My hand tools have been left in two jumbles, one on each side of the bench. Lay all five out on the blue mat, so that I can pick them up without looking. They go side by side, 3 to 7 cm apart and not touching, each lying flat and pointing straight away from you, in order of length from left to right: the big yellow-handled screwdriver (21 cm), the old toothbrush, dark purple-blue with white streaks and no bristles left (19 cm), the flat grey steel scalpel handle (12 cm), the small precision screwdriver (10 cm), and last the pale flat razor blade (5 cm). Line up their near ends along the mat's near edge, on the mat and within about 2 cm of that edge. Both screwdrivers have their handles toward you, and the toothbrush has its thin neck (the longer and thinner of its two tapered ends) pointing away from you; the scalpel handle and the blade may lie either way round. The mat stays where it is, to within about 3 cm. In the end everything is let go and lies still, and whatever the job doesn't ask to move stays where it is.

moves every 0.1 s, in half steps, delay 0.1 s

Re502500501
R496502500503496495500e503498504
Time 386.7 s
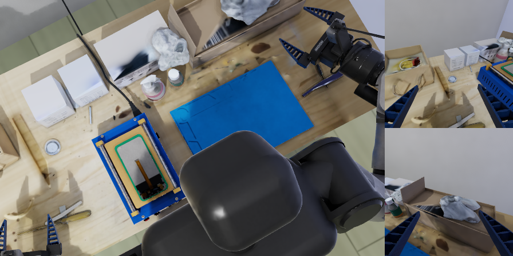C580 R565789367424524561562496579101e610776260 L400794246488524596599499512101e472777170

R490504501508494490500e505496507
R484506500510490485500e509494512
R481508501512486482500e512490516
R478508499517482477500e516488520
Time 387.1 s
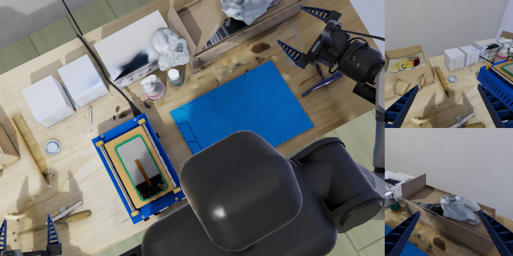C580 R562790368423528557554481582101e612774262 L400794246488524596599499512101e472777170

R473512499519480474500e517486523
R471516498521476470500e519484524
R470516497524472468500e520482529
R469518494526470464500e520480529
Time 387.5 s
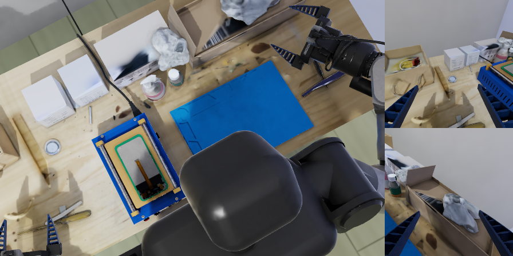C580 R557792367420535549535461585101e615771266 L400794246488524596599499512101e472777170

R470524493528468461500e522476530
R469524490531464460500e523474533
R473526487533460461500e522472535
R476530485534456459500e521468537
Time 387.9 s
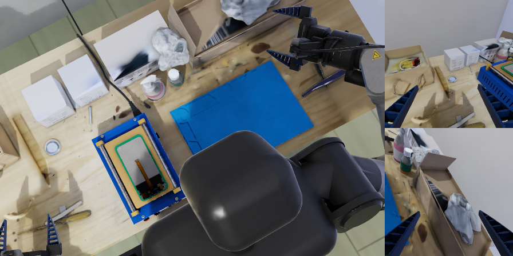C580 R552798365421548538499436577101e619766273 L400794246488524596599499512101e472777170

R482534483535454457500e520466538
R487538482535452457500e520462538
R490538481536448458500e520460538
R497540480536446458500e517458539
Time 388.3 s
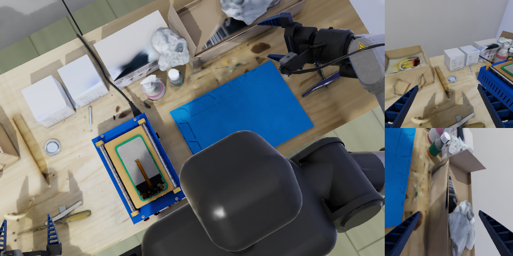C580 R549805361427563526454426549101e623759280 L400794246488524596599499512101e472777170

R505542478535444457500e516456538
R513542475534442459500e514454537
R520540477532440458500e511452538
R530542478529438459500e509450537
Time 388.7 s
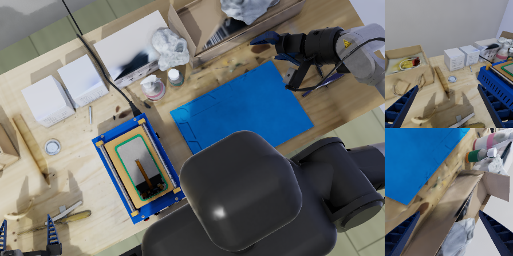C580 R552815356441580515419441498101e626749289 L400794246488524596599499512101e472777170

R535538478528436461500e506450535
R546538479526436462500e505450532
R552534480523436462500e504448530
R559530484520438463500e503448529
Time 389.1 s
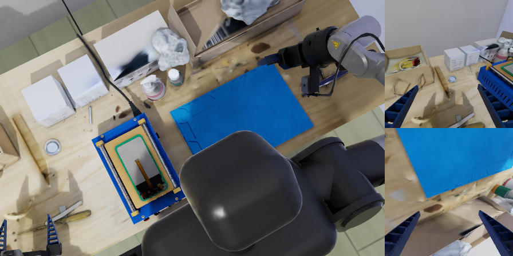C580 R560822352457590508418465455101e627740294 L400794246488524596599499512101e472777170

R563526484519438465500e499448527
R567522486516438466500e498448524
R571518487512440466500e496450523
R574512490508442468500e493452521
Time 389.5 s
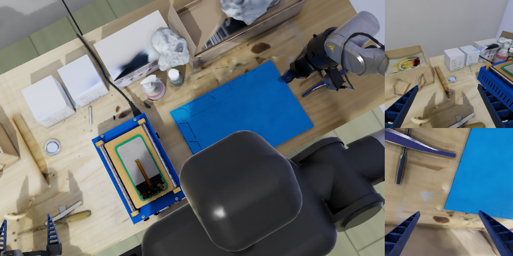C580 R574827350478598505442491419101e627729299 L400794246488524596599499512101e472777170

R573506492506444469500e492452519
R575502496505448471500e490454518
R573498496504450472500e492456514
R570496497500454475500e491460513
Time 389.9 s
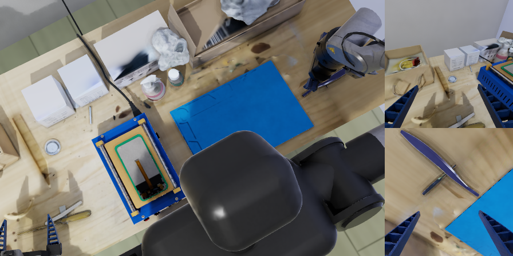C580 R589827349497600504477503403101e625721303 L400794246488524596599499512101e472777170

R566494495497460476500e492464511
R561488501498464478500e491468509
R556488501499466481500e492470507
R550488500498472483500e493474505
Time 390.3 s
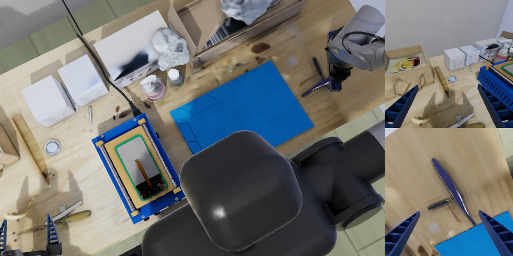C580 R601825349512599504506503400101e624714305 L400794246488524596599499512101e472777170

R543490496497478485500e493478505
R533492498498482487500e493484505
R523494499498486492500e495488504
R513496501497492496500e496494503
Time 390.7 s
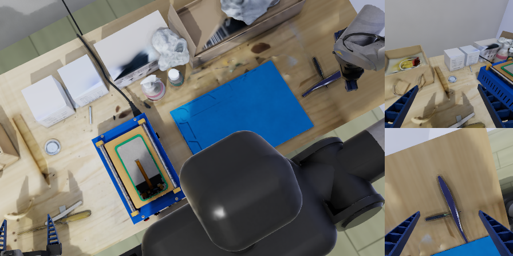C580 R608824348519598504519500402101e623710306 L400794246488524596599499512101e472777170

R505496503e499498502
hold
hold
hold
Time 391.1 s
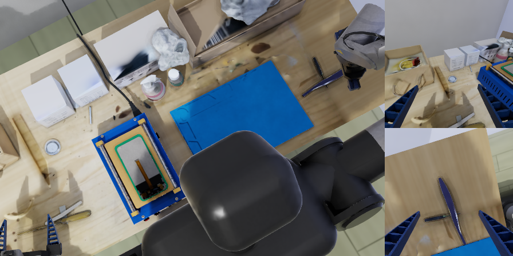C580 R608823348520598504521500402101e622710306 L400794246488524596599499512101e472777170

hold
R503502499e500500500
R503508499501496498500e500502500
R502516501502490501500e499506502
R497522501501484503500e501510503
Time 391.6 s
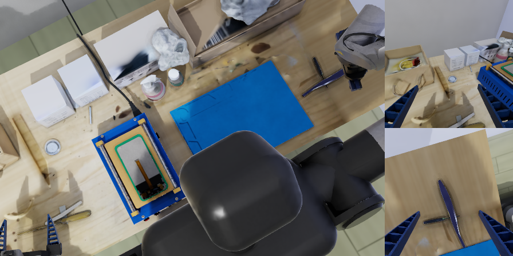C580 R609825348520598505524500403101e622711306 L400794246488524596599499512101e472777170

R500526500500480500500e500514504
R496530503500478500500e499514506
R494530503501478503500e496514507
R494528503502476501500e496510507
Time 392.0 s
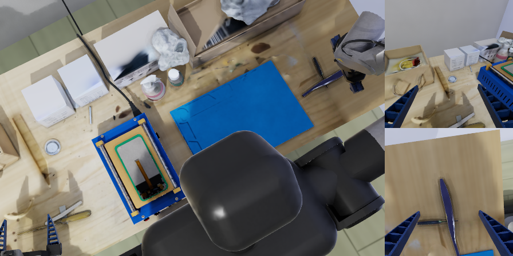C580 R610830348519598508538500408101e622713307 L400794246488524596599499512101e472777170

R495526502500478500500e495510509
R491522500499480502500e495510509
R493516505502484501500e496506507
R496510503500490500500e497504505
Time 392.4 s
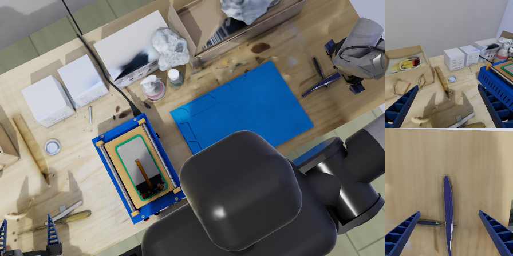C580 R609835348518598510551500414101e621714308 L400794246488524596599499512101e472777170

R495504502e498502504
R495500502
hold
hold
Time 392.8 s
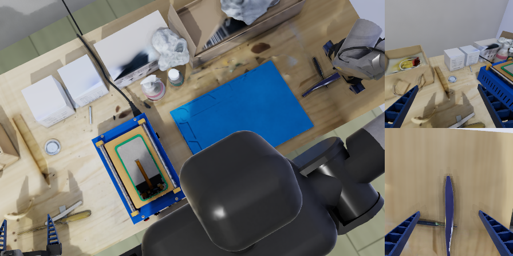C580 R609835348518598510553499415101e621715308 L400794246488524596599499512101e472777170

hold
R496506500502500501460
R494508499500502500460
R493510496500502500460
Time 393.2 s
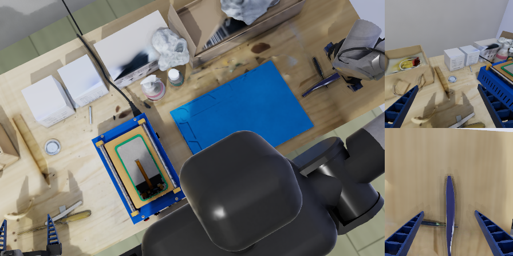C580 R608836348518598511552500415068e621715309 L400794246488524596599499512101e472777170

R495510497500502500464
R495510497500500500477
R498512499500500500491
R503512499
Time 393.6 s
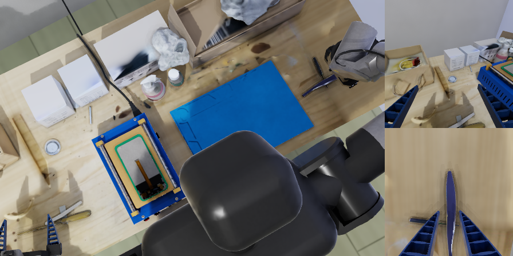C580 R607838348517598511552500414033e621717309 L400794246488524596599499512101e472777170

R503512499
R501512498
R501512498
R503512499
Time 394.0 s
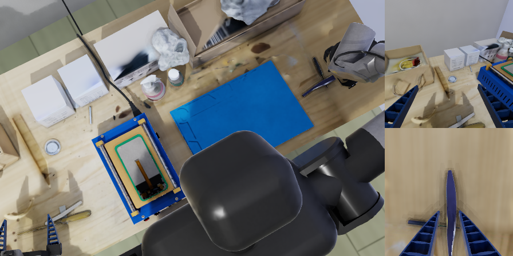C580 R607840348518598511552500414033e621719309 L400794246488524596599499512101e472777170

R503512499
R503512499
R501510498
R503510499
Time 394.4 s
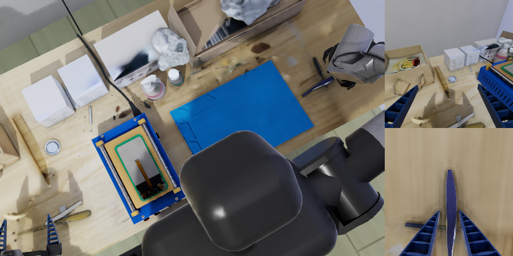C580 R607842348518598511552500414033e621721310 L400794246488524596599499512101e472777170

R503508499e492500510
R503508499e492500510
R500504504
R501506503
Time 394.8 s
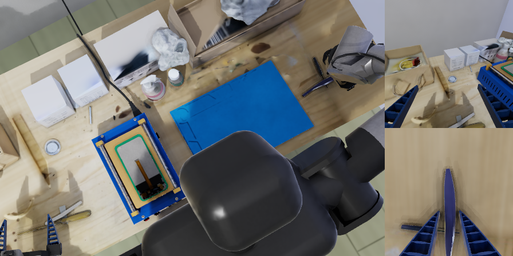C580 R607843348518598511552500414033e620721311 L400794246488524596599499512101e472777170

R500500500
hold
R500498500
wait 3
R500500500500500500467
R500500500500500500467
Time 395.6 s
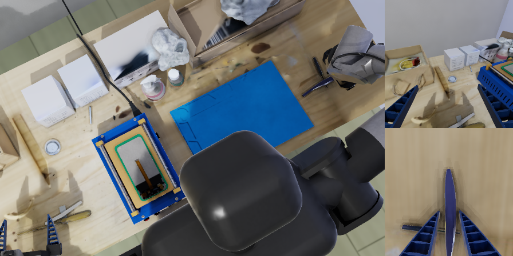C580 R607843348518598511552500414018e620721311 L400794246488524596599499512101e472777170

R500500500500500500482
R500500500500500500483
R500500500500500500483
R500500500500500500483
R496460500500504500490
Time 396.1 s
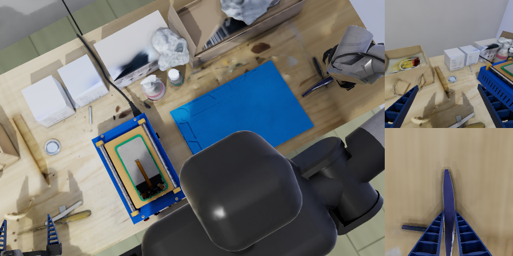C580 R607842347518598510551500414017e620718310 L400794246488524596599499512101e472777170

R492422502500506500490
R481404510503516499490
R472408510501526498490
R457414513500528500490
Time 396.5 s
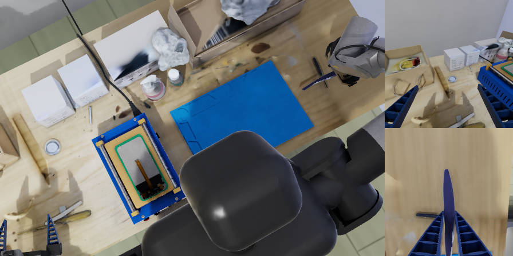C580 R604827347520598508540499408017e620711309 L400794246488524596599499512101e472777170

R450416516502528501490
R466450511504514502490
R486482508
hold
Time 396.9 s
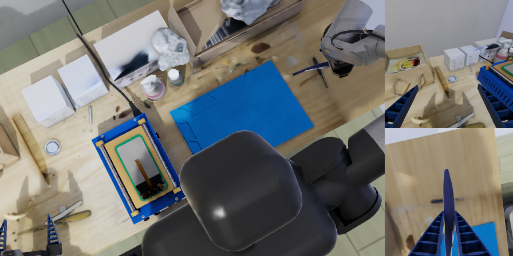C580 R598816349520598507529501404017e620706308 L400794246488524596599499512101e472777170

hold
hold
R498502499e499504502
R493504496499504502490e498506504
R484510491496508503490e499512506
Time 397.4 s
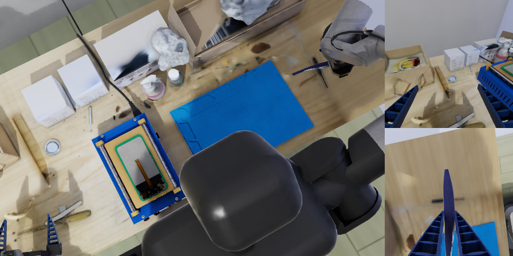C580 R597816349519598506528501404017e620707308 L400794246488524596599499512101e472777170

R474514488498512504490e497518510
R466518488499516506490e496520511
R457522483496520507490e492524514
R450524479496522507490e490530518
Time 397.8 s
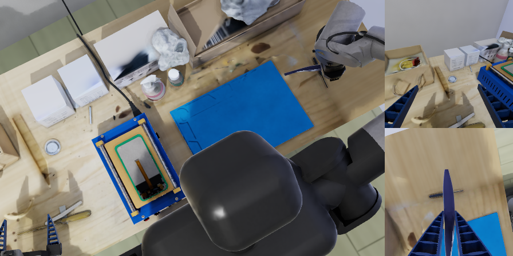C580 R591820346516599502516500401017e619711310 L400794246488524596599499512101e472777170

R444524478496524507490e488532518
R437524473494526506490e486534522
R430524469494528506490e483538523
R425524466493528508490e480540523
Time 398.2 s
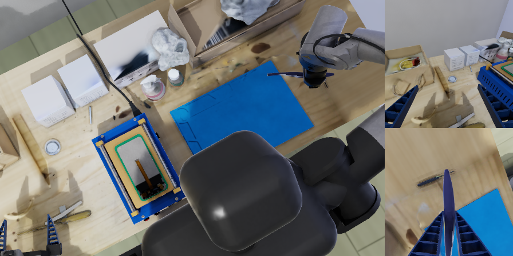C580 R579825341512599497496497400017e616717314 L400794246488524596599499512101e472777170

R422524464493530505490e476540523
R421520461491530504490e470540525
R419518460492530502490e468540526
R421514457493532501490e466540525
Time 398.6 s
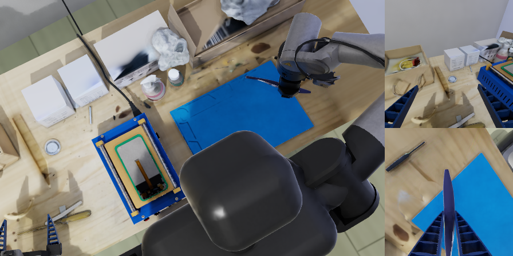C580 R563829333508599489472492404017e610725319 L400794246488524596599499512101e472777170

R420512454493530501490e462538523
R421510452493530501490e460536524
R424506452492528498490e455536523
R428504449493528496490e452536521
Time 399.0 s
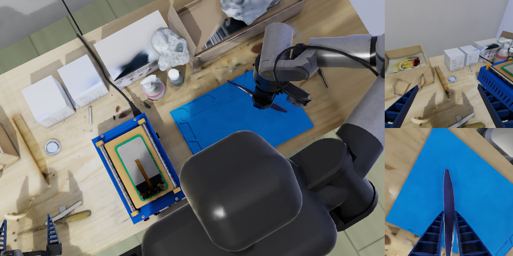C580 R546831323505598482447487416017e601733324 L400794246488524596599499512101e472777170

R430502448494528494490e448532520
R435500448495524493490e446530519
R438496450497524494490e446526516
R442494452498522492490e447524514
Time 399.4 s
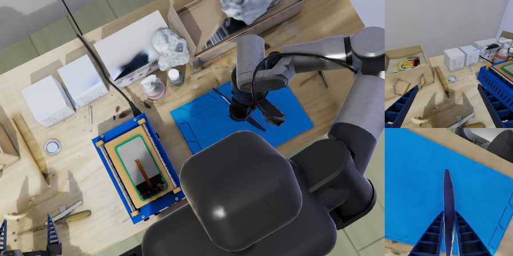C580 R535831314506597478432488428017e592739328 L400794246488524596599499512101e472777170

R450494454498520492490e448522512
R453494456499520493490e450518509
R461492458500518491490e452516508
R465492460500516491490e453514506
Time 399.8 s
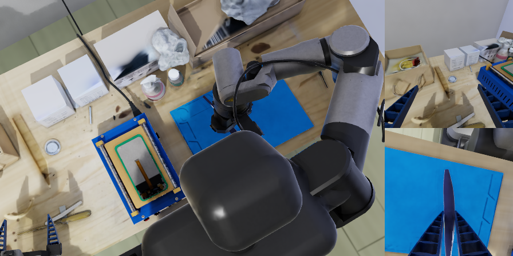C580 R526830305509597476421493440017e583742330 L400794246488524596599499512101e472777170

R467492464501516494490e457510504
R474492468501514494490e461508504
R479494472501510494490e465508501
R483494477501508494490e470506502
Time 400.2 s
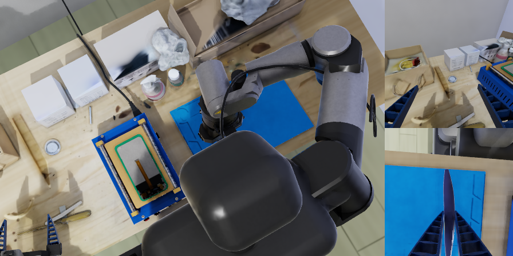C580 R521828298511596476414497449017e575744330 L400794246488524596599499512101e472777170

R486496481502506496490e477504501
R491498488501506498490e484504500
R495498493e491502500
R497498496e494502499
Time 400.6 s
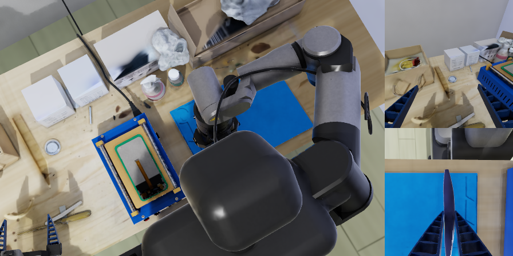C580 R519828296512596476412499453017e572745331 L400794246488524596599499512101e472777170

hold
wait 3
R502524501
R504550502
R506562501e485506499
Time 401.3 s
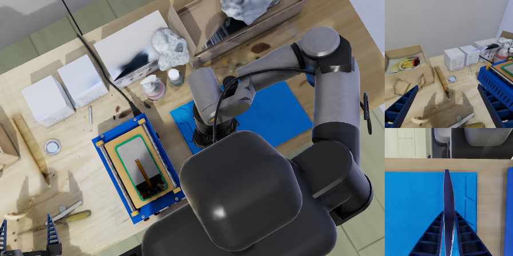C580 R518832296512596476412499452017e571746330 L400794246488524596599499512101e472777170

R504562500e479500500
R503544506
R501532503
R500516500501500498514
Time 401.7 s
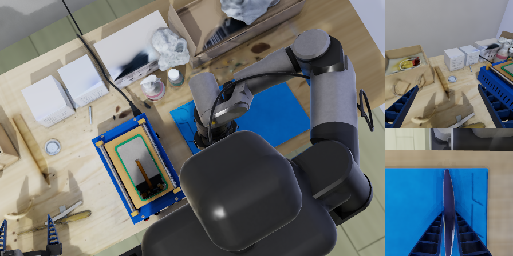C580 R519841296512596476412499452017e569747330 L400794246488524596599499512101e472777170

R503506499501500498510e492496502
R501502503500500500508
hold
hold
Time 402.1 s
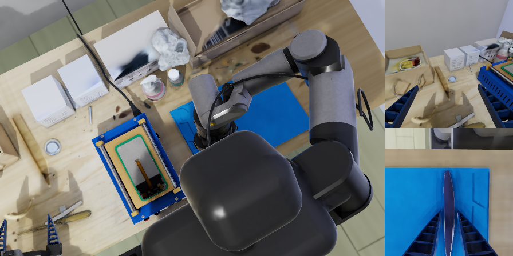C580 R519842296513596476412500452027e568747330 L400794246488524596599499512101e472777170

hold
R508458523500500500515
R515414543500500500515
R523394554504500502509
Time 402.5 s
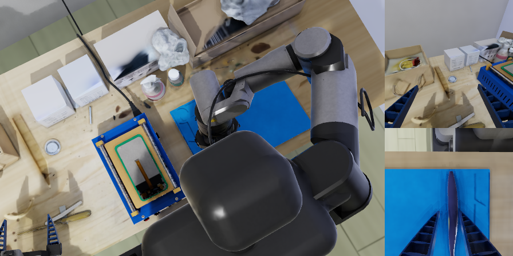C580 R521834299513596475412500452041e571742331 L400794246488524596599499512101e472777170

R534394546e546402516
R522438526e525432509
R503480515
hold
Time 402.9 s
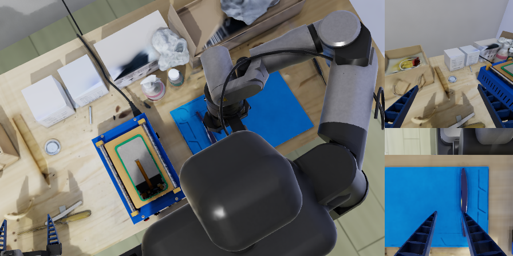C580 R525821306513596477412500453042e577730334 L400794246488524596599499512101e472777170

hold
hold
R498500499498502499500e500502500
R497500501500508500500e503504499
R493502505500516500500e511510497
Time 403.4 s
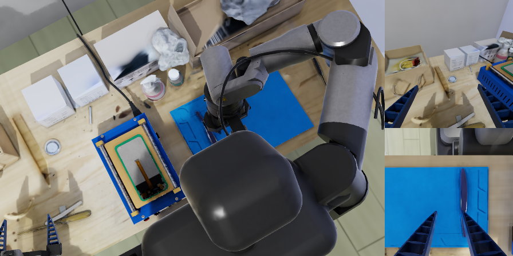C580 R525821306512596476411500455042e577730333 L400794246488524596599499512101e472777170

R491504509499526502500e516516495
R491508513500536500500e522520494
R490508518500542500500e525522491
R492508523500548500500e529526489
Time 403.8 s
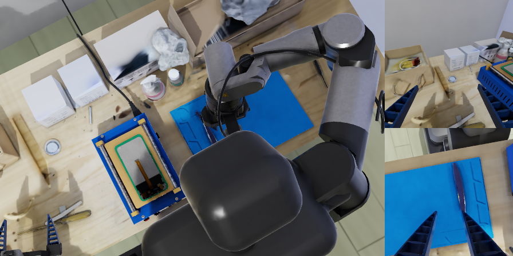C580 R522822308506596474403500476042e581734332 L400794246488524596599499512101e472777170

R495510529498558499500e534528487
R500512534497564496500e536528483
R505514541498568495500e538530480
R513516546497572494500e542530477
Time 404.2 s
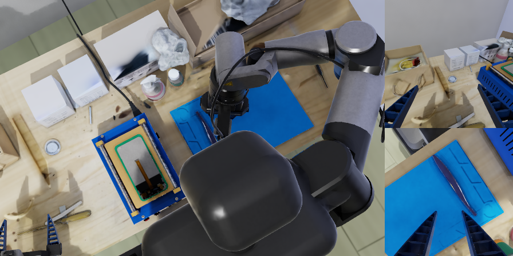C580 R521824315496596473402501521042e588739329 L400794246488524596599499512101e472777170

R525518550495578493500e547526473
R536518556496582491500e549524472
R546520557497584489500e550522468
R557520559496584486500e550520468
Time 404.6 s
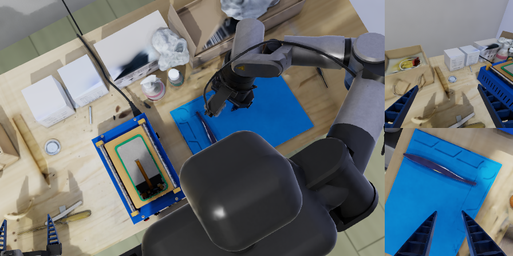C580 R527827326487596476430508571042e597744324 L400794246488524596599499512101e472777170

R570520559496586486500e549516465
R581520560497586485500e550512463
R592520557495586484500e548508462
R599518552497584485500e546504461
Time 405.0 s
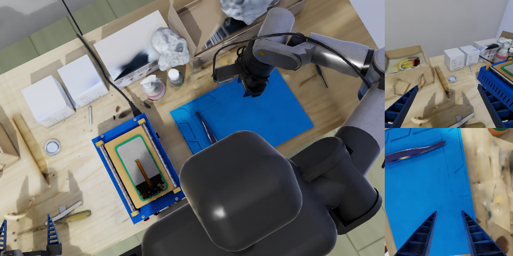C580 R541830338484597483486515598042e606746317 L400794246488524596599499512101e472777170

R607516550498582483500e546498461
R611512543498580483500e543496464
R611508538500576484500e540492465
R612506532501572485500e537490466
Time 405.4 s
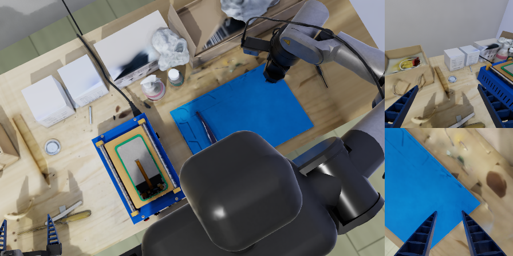C580 R562833348487599491544514589042e614746310 L400794246488524596599499512101e472777170

R608502527501566485500e533490468
R603498524503560486500e527488471
R595496518502554488500e525488475
R586494513501548489500e521488478
